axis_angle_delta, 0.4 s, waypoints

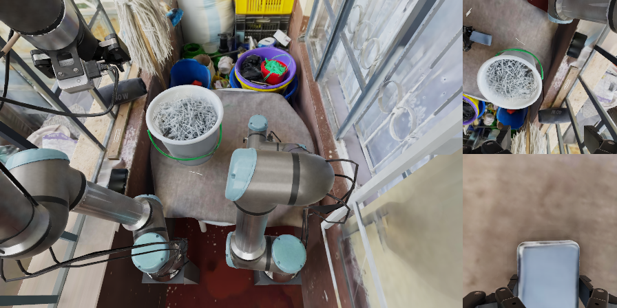R 455 -143 16, 0 0 -100, -100 -3 0, 71. L 275 237 718, 47 16 -87, -34 94 0, 87. Camera -135 -47 1064, 52 1 -86, 1 -100 -1

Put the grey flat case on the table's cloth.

right rotation: 0.08 0.72 -0.69 0.2; gripper: 8.8
left position: 0.0 0.1 0.0; rotation: -0.03 0.01 -1.00 0.5; gripper: 8.7
